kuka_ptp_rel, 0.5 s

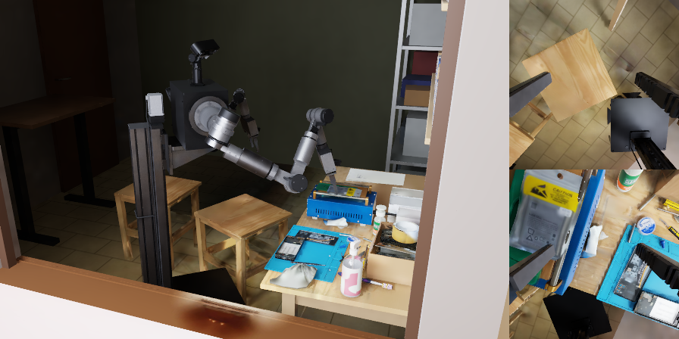R joints 151 -71 -106 -94 27 131 35, 544 -353 176, 31 -9 -95, -31 -95 -1, 91. L joints -109 -85 106 -133 -10 134 -21, 469 392 124, 26 -2 -97, -3 -100 1, 92. Torso joints 651. Base. Head -45 48. Camera -345 -1935 899, 31 89 -34, 94 -33 0

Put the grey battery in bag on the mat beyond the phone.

R: PTP_REL {A1 8.93, A2 -15.99, A3 -0.27, A4 25.38, A5 -17.74, A6 -4.90, A7 12.00}
R: GRIP(91.2)
SET_base({forward 0.1, left 0.0, turn_left 0.12})
SET_head({pan -0.17, tilt 0.00})
